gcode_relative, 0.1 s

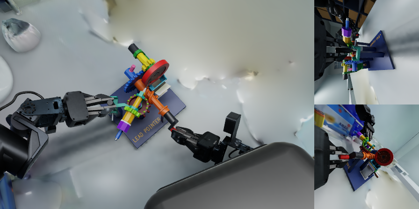R 244 -57 117, 72 61 -33, 26 -67 -69, 16. L 383 103 200, -6 -86 -51, 100 -6 0, 17. Camera 164 42 907, 23 -9 -97, -36 -93 0

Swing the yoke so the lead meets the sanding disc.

T1 G91 G1 X0.9 Y-2.4 Z-0.6 A0.0 B0.0 C0.0 S0.0
T2 G91 G1 X0.0 Y0.0 Z0.0 A0.0 B0.0 C0.0 S0.0
